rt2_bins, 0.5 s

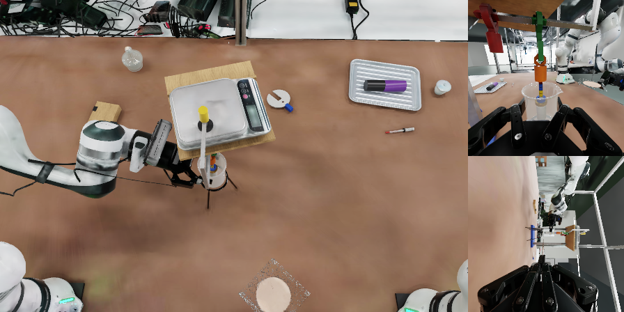R -36 -94 148, 93 37 1, -2 3 100, 2. L 342 71 198, -23 -97 -13, -97 23 0, 68. Camera 3 0 1023, 42 2 -91, 3 -100 -1

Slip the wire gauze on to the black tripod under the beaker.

0 169 135 123 128 128 128 254 128 128 128 128 128 128 176
